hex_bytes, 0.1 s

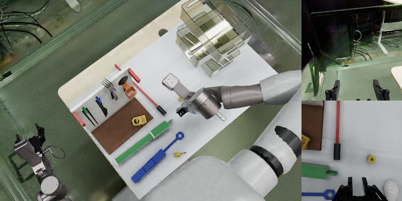R 124 1125 332, -19 96 22, 70 -2 71, 20. L -463 1087 224, -51 27 81, 85 3 53, 70. Camera 1206, 0 95 31, 100 0 0

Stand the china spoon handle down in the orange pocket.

7A087382E7C478180EB52800800800800800800000
